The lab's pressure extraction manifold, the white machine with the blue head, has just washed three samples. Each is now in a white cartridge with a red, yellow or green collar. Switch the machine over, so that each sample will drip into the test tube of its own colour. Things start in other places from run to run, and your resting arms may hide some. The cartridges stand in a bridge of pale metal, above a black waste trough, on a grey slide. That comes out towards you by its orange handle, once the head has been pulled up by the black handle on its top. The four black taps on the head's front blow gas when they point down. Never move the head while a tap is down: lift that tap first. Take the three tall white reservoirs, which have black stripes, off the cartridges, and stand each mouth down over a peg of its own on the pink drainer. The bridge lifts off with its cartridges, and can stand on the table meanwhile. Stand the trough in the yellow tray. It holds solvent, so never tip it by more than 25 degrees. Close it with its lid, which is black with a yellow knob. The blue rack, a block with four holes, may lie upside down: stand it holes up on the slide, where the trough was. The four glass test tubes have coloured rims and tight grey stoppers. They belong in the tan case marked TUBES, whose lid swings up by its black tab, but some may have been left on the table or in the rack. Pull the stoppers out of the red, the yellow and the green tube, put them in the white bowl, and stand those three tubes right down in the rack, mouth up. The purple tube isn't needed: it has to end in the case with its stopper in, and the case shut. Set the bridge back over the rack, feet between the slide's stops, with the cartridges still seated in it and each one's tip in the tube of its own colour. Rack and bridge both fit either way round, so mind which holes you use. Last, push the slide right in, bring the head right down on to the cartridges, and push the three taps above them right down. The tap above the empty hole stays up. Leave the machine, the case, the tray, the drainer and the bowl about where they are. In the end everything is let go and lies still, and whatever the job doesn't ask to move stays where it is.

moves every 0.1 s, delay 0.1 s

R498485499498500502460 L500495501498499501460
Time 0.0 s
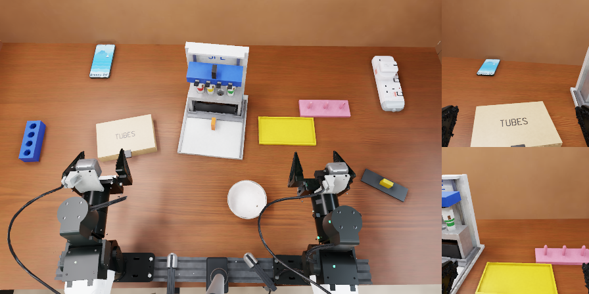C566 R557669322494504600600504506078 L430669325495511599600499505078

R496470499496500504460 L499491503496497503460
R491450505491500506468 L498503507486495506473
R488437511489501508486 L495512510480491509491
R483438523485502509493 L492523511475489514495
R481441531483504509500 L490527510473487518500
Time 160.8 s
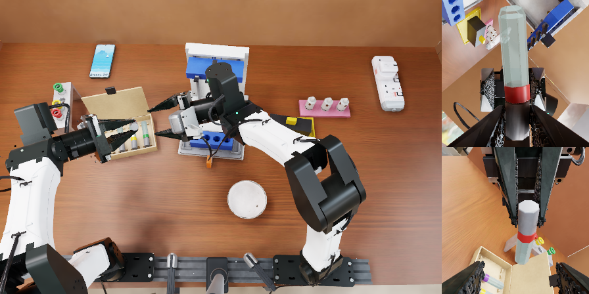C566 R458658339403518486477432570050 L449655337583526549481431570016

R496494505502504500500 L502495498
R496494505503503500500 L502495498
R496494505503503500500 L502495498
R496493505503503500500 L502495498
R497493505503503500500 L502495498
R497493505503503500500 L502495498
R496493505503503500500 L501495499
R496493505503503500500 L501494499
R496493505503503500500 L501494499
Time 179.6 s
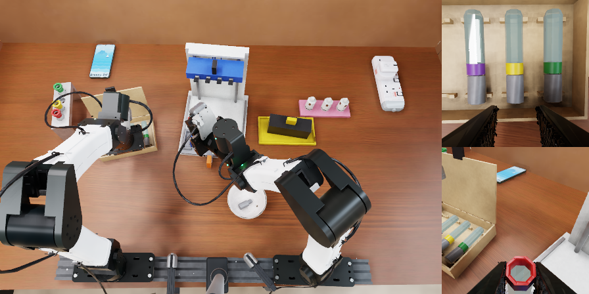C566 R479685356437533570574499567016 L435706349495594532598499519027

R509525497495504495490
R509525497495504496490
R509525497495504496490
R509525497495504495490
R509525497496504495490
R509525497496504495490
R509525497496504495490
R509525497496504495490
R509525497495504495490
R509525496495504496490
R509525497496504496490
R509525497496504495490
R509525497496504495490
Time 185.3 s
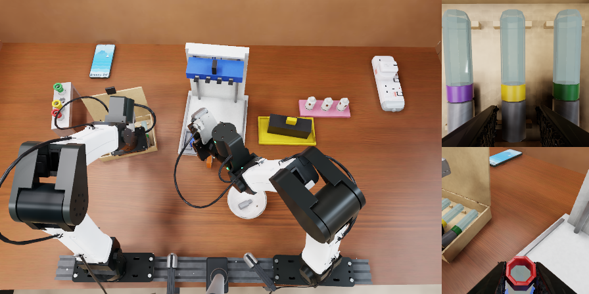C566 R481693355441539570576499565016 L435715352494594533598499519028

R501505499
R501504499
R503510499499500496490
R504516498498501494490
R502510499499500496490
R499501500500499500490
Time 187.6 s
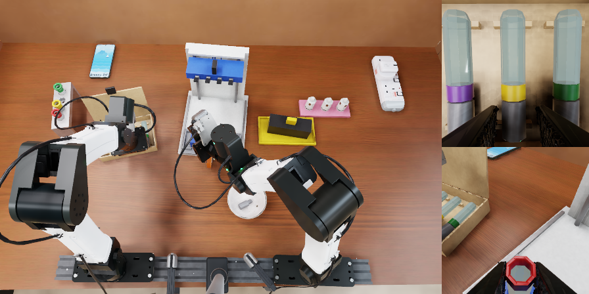C566 R481695354441542569576499565016 L435715352494594533598499519028

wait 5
R500503500500500499490
R500509500499500498490
R500514500
R501519500498501498490
R501525499496501497490
R502526499496501496490
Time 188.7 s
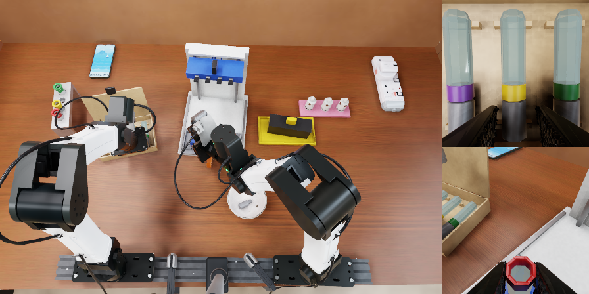C566 R481697354441542569576498565016 L435715352494594533598499519028

R503522500497501497490
R503521499497501497490
R502517499497501498490
R502514499497501498490
R502513499497501498490
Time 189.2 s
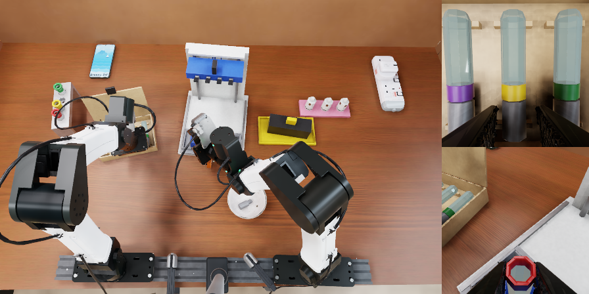C566 R481700354442544569576498565016 L435715352494594533598499519028

R502513499498501498490
R502513499498501498490
R502513499497501498490
R503512499498501498490
R503512499498501498490
R503512499497501498490
R502512499498501498490
R502512499498501498490
R502512499498501498490
R503512499498501498490
R503512499498501498490
R503512499498501498490
R502512499498501498490
R503512499497501498490
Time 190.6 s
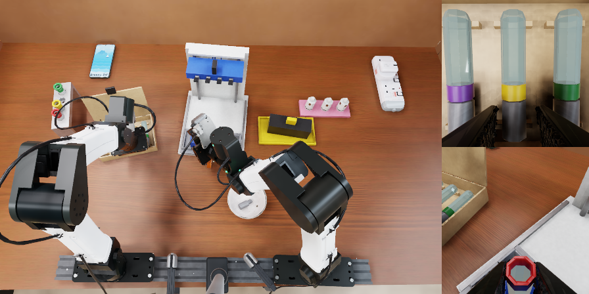C566 R481701354442544569576498565016 L435715352494594533598499519028

R503510499498501498490
R502509499
R502510499
R502509499
R502510499
R502509499
R502510499
R502509499
R502509499498501498514 L500500500500500500472
R502509499498501498510 L500500500500500500472
R502509499498501498508 L501501500500500500485
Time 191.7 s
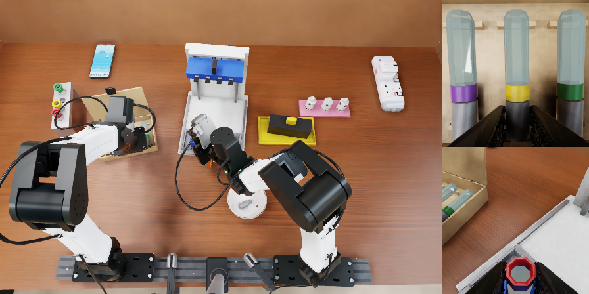C566 R481701354442544569576498565027 L435715352494594532598500520016

R502509499 L501501500500500500485
R502510499 L501500500500500500485
R502508499
R506493495499500500500 L500481508503501500490
R510480490500500501500 L498462516506501500490
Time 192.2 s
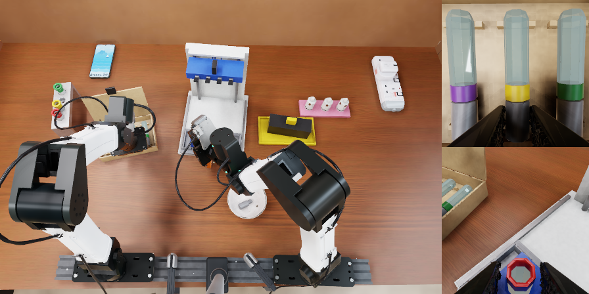C566 R482704353443548567576498565027 L434714352494595530598500520016

R512469488 L502452514506498493490
R509456491504500504500 L507445511507496486490
R494443496511492505524 L515451501504493476490
R481436500516484505524 L522460494501491469490
R472445498521475503511 L527463490498489464490
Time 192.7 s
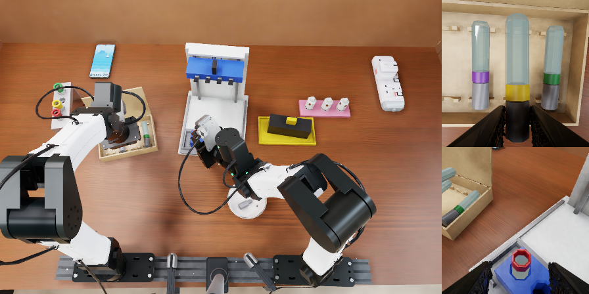C566 R483692349439543567572496569049 L434701350506596526595486528016

R466452496525470502500 L530460490497488461490
R466454489530468502500 L531453492498487460490
R467457484531467502500 L532448494499486460490
R471462480532468501500 L531444494499486461490
R475463478533469501500 L531441493498486460490
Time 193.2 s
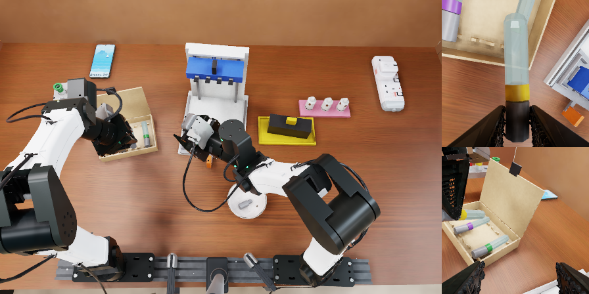C566 R470675345414520548541468585050 L442687341547587517570452553016

R479465477533472501500 L528437494498485461490
R482468478532474502500 L526434495498485461490
R479478478528477503500 L523435497499486463490
R476486477524480503500 L520437498500487465490
R477495488517488502500 L517452496499489470490
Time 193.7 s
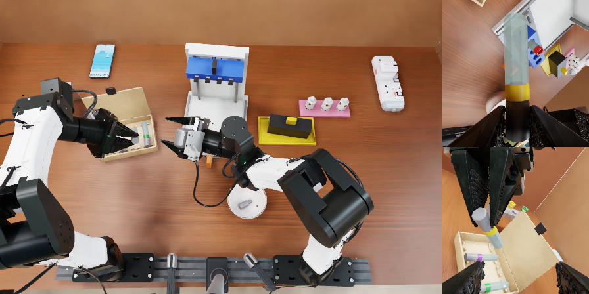C566 R463667339404506528519441578050 L447671337573566520536439571016

R479497498512495501500 L515464494498491473490
R488503500504498500500 L511481498499494479490
R497507497498499500500 L508495500500496484490
R499504497 L508504499499499491490
R499503497 L509508499498501496490
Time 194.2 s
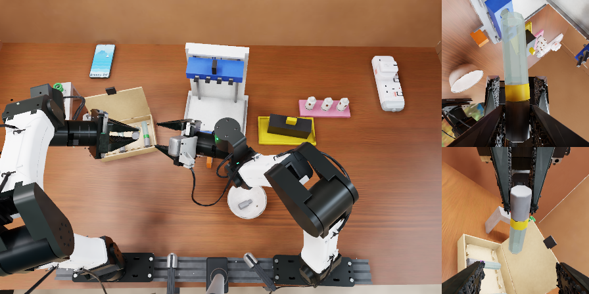C566 R459670337403505523515436576050 L449666336583551523517438576016

R499503498 L508506499499501497490
R499503497 L506505499
R499502497 L507503498500501497490
R499502497 L507502499
R499502498 L507502499
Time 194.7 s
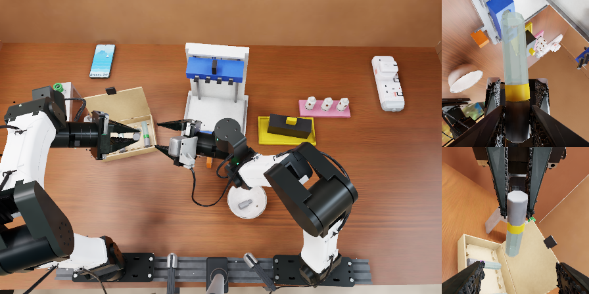C566 R459670337403505523515436576050 L449667336583551524516438577016

R499502498 L507501499
R499502498 L507501498500502498490
R499502498 L507501498500502498490
R499502498 L507501499500502498490
R499502498 L506501499
R499501498 L506501499
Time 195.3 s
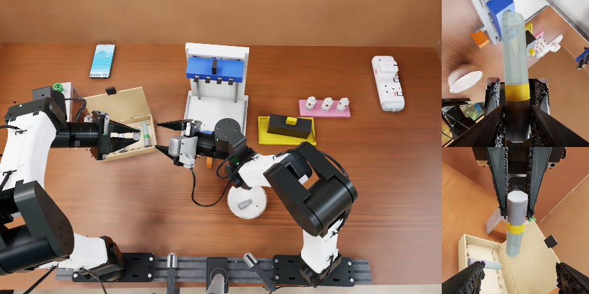C566 R459670337403505523515437576050 L449667336583551524516438577016

R499501498 L506501499
R499500498 L506501499
L506501499
L506501499
L506501499
L506501499
L505501499
L504501499
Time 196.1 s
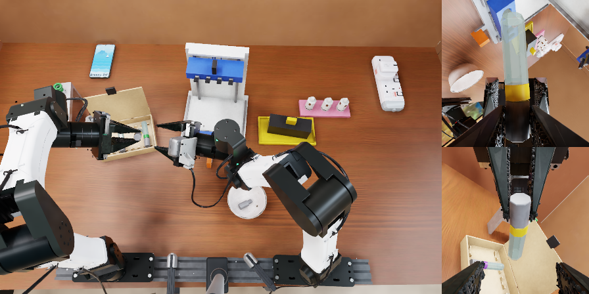C566 R459671337403505523515438577050 L449667336583551522517439577016

L503500499
L503500500
L502499500
L502499500
L502499500
L502499500
R495485502501501501500 L502499500
R490471503501502501500 L502499500
R486469504499503500500 L502499500
R484460507500505502500 L501498501
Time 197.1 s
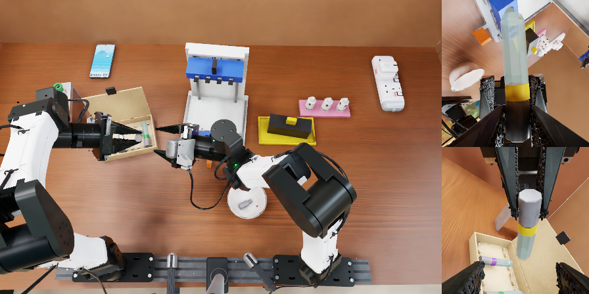C566 R456671335403511522511442581050 L450668336584550522517439578016

R482474510500505501500
R480492512498505499500
R479496513499504500500
R478499514500504500500
R480497513500503500500
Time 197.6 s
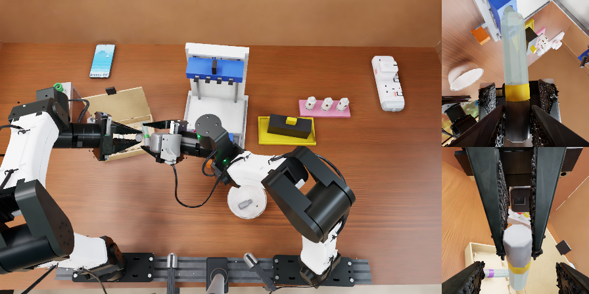C566 R449670337404513524513444582050 L450667336584550522516439577016

R481492512501503501500
R490496508
R498504504500502500500
R501504504
R501503503
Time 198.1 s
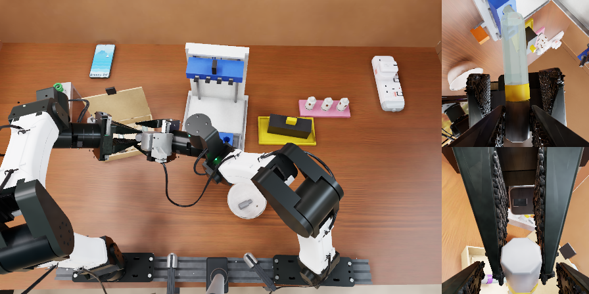C566 R446671338404513525513444582050 L450667336584550522516439577016

R501503503
R501503503
R501503503
R501503504
R501503503
R501502503
R501501502
R501501502
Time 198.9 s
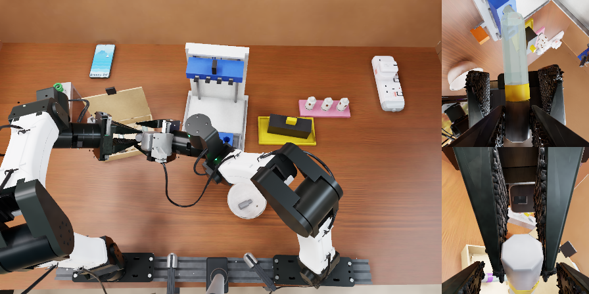C566 R446672338404514526514444582050 L450667336584550522516438577016

R501501502
R500501502
R501501502
R500501502
R500501502
R501500502
R500500502
R500500502
R501500502
hold
R500500502
R500500502
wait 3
R500500502500501500460
R500500502500501500460
R500500501500500500472
R500500500500499500484
R500501500500499500484
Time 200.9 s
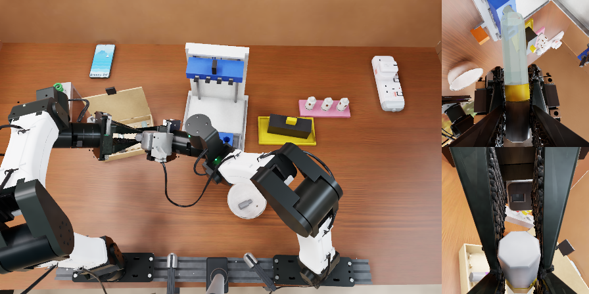C566 R446672339405514527515444581017 L450667336584550522516439577016

R500501500500499500484
R502508504499501498490 L501492503498500497490
R505515507497503496490 L502484505495500495490
R508525510495507495490 L503477507494498489490
R510535513493510494490 L503470508496495485490
R513543514492513493490 L504473504506495480490
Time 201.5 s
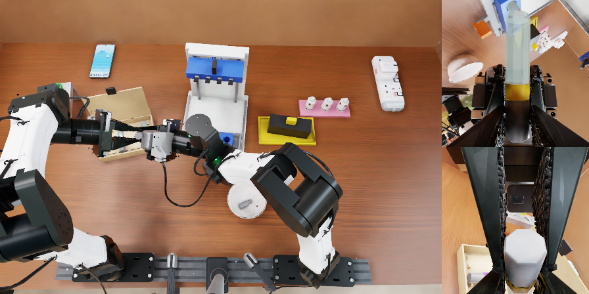C566 R447674341406515531519445581017 L451664337587545518512445582016

R515550513490514493490 L503479501514496478490
R511530509493513498490 L506486494515495488490
R506506508498511503490 L511491488514493498490
R503498505499510505490 L513488486501490501490
R501500501498509504490 L512490485486487498490
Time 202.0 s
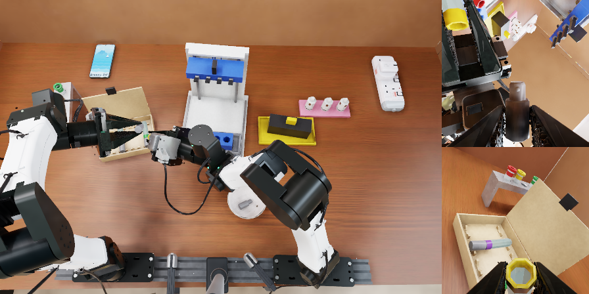C566 R451683344412518543529450581017 L452657337589532533503425566016

R501504500497508503490 L502499493481491488490
R501503501498508503490 L492505498483494481490
R501502502499505502490 L495512498486498486490
R501502501499503501490 L500515496489499493490
L503510494494500498490
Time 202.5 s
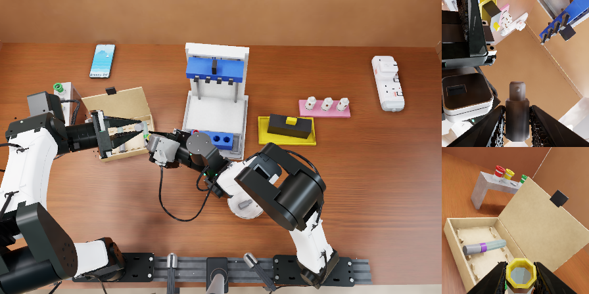C566 R451684344415516549537452580017 L452658337590526534489438577016

L502508494495500498490
L502508494495499499490
L502508495496499499490
L502508494495499498490
L502507494496500499490
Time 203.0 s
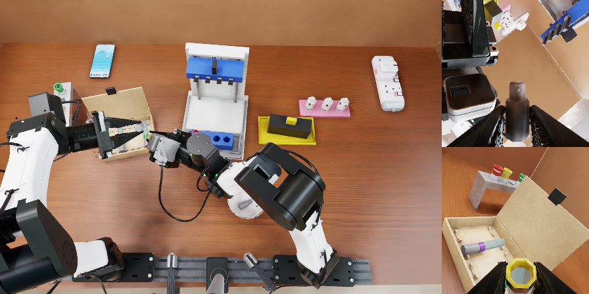C566 R451685344415516550538453580017 L452658337590526534489438578016

L502507494496500499490
L502507494496500499490
L502507495496500499490
L501506495496500499490
L502507495496500499490
L501506495497500499490
L501506495497500499490
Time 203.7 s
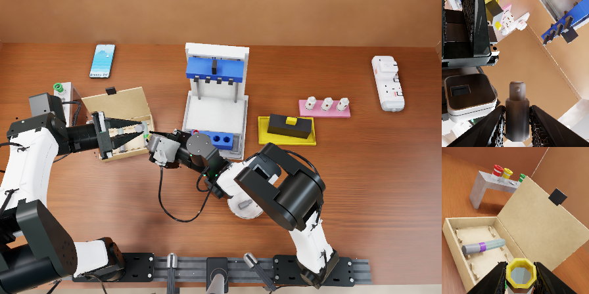C566 R451685344415516550538453580017 L452658337590526534489439578016

L501506495497500499490
L501506496497499499490
L501506496497499499490
L501506495496499499490
L502506494496500499490
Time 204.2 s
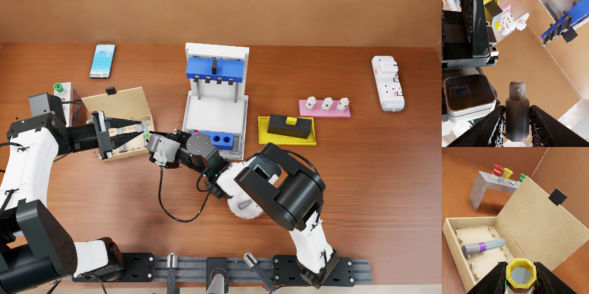C566 R451685344415516550538453580017 L452658337590526534489438578016

L502506494496500499490
L501506495496500499490
L501506495497500499490
L501506496497499499490
L501506496497499499490
L501506495496499499490
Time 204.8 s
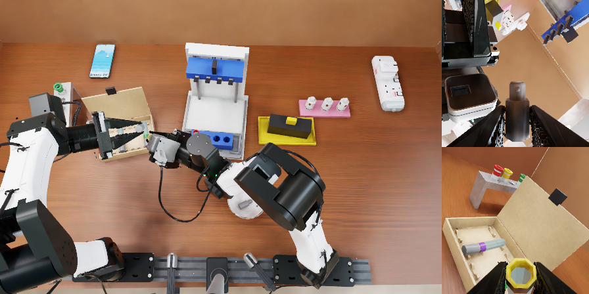C566 R451685344415516550538453580017 L452658337590526534489438578016

L502506494496500499490
L502506494496500499490
R512488505502501502490 L496502496499499501490
R523476510504501503490 L490497498502499502490
R541469517503505502490 L503505496506507509490
R556457524504509502490 L515514496510515516490
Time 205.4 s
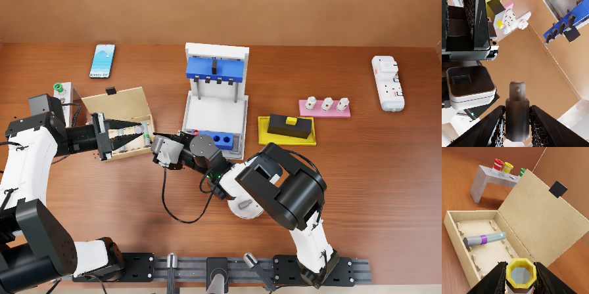C566 R457686345416518552540453579017 L452657336591527533490438578016

R565451523504511502490 L528527494512522522490
R569453520504512501490 L534535493513525526490
R572459516504513501490 L533538492514526527490
R574463514504514501490 L530539492515525528490
R574471517504515500490 L528538492517525527490
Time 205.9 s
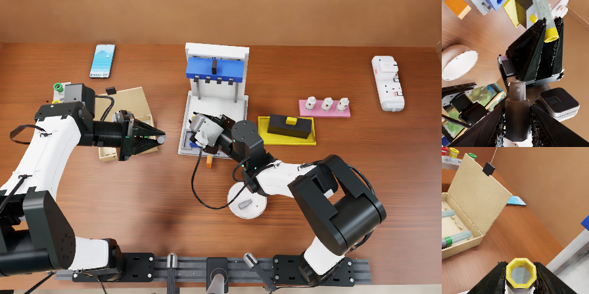C566 R488672353430517569556453568017 L468667332588546508532428561016

R575477521504516500490 L526537492517525527490
R572480533505518501490 L525536492518525526490
R570482542505519501490 L524535493519525525490
R569489547505520501490 L523533493520525524490
R569494550505521500490 L522531493521525524490
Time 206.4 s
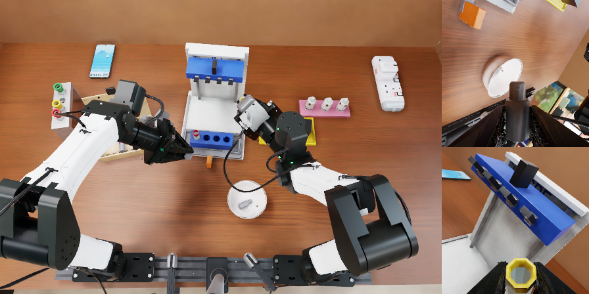C566 R523669368455515588575452546017 L485679325571570490570431519016

R563498548504519500490 L522529493523525523490
R558499544503517500490 L522527494524526522490
R549497537504514500490 L522526494524526520490
R543495531504512500490 L522524494525525519490
R534491524505509500490 L523522493526525518490
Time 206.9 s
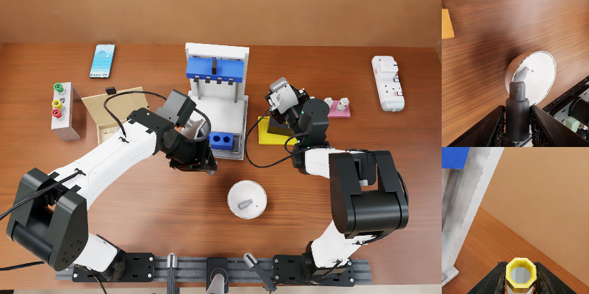C566 R542675380472516595582452532017 L499687319554584489580445475016

R529486521506507500490 L523519492527525518490
R514493510503503500490 L523518491527525517490
R501503500499500501490 L524516492528525516490
R497502498 L526512491529525515490
L526510490530524514490
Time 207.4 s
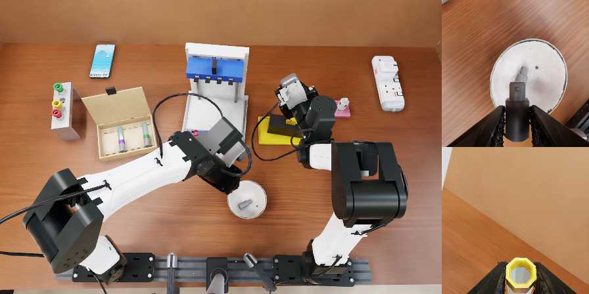C566 R547676382477515596583452528017 L513692308539592499567471432016

L519519488527522513490
L510530487525520514490
L498541494518511513490
L487550499511505512490
L482544505507500510490
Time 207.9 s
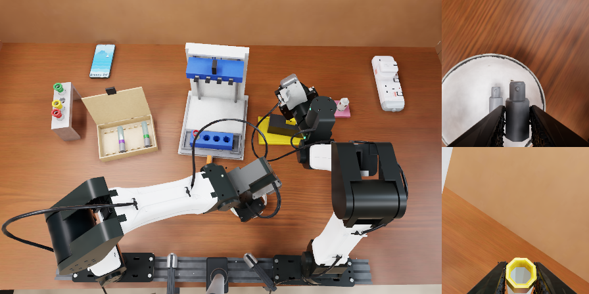C566 R547676382477515596584453528017 L523702299535593512546494411016

L482534506505499508490
L485521506504497506490
L486514505502495505490
L486511504502495505490
L486511504502495505490
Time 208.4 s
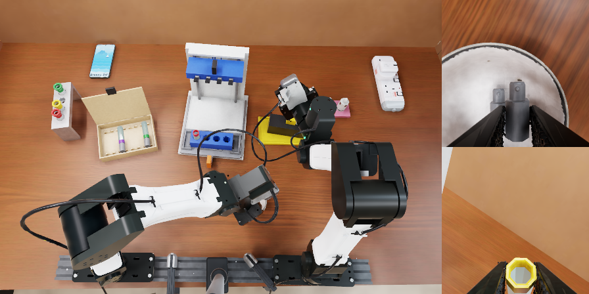C566 R547676382477515596584453528017 L522708300533593513546496411016

L487511504502495505490
L486511504502495505490
L486510505503496505490
L486510505503496505490
L486510504503496505490
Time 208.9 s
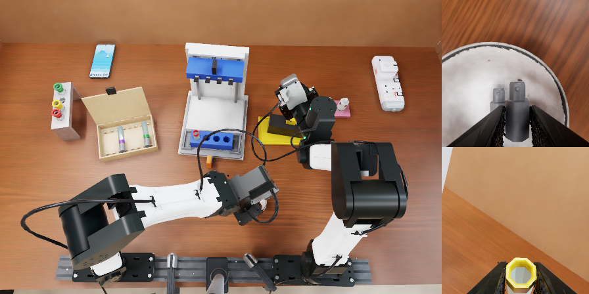C566 R547676382477516596584453528017 L522708300533593513546496411016

L487510504503496505490
L487510504503496505490
L487510504502496505490
L487510504502496505490
L487510504502496504490
L487510504502496504490
L487510504502496505490
L487510503502496505490
L487510503502496505490
L487509504502496505490
L487509504502496505490
L487509504502496505490
L487509504502496505490
L487510504502496505490
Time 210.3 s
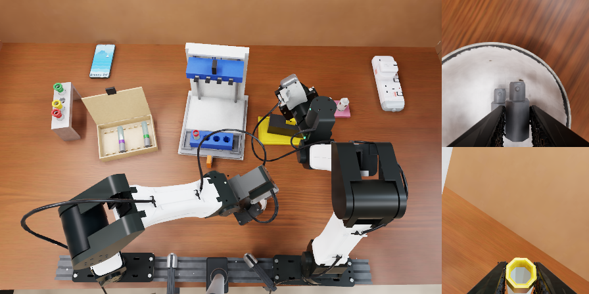C566 R547676382477516596584453528017 L522708300533593514547497412016

L487509503502497504490
L491507502501498503490
L494504502
L496503502
L496503502
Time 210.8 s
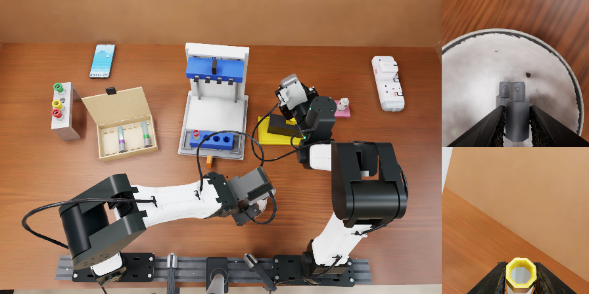C566 R547676382477515596584453528017 L520710301530594515548498412016

L496503502
L496503502501499502514
L496503502501499502513
L496502501501499501511
L496502501
L496502501
L497501501
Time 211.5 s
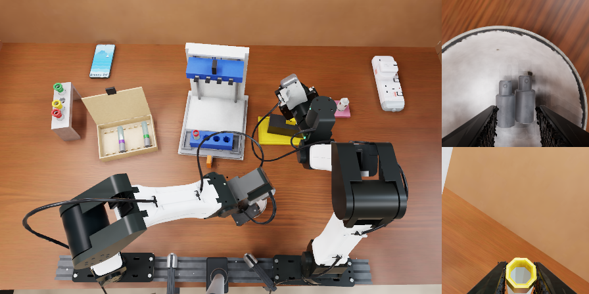C566 R547676382477515596584453528017 L519710301529594515548499412028

L503478504503499498500
L508456507504499495500
L499445523505492493500
L494437541506486490500
R488489498501494499490 L468458553504476495500
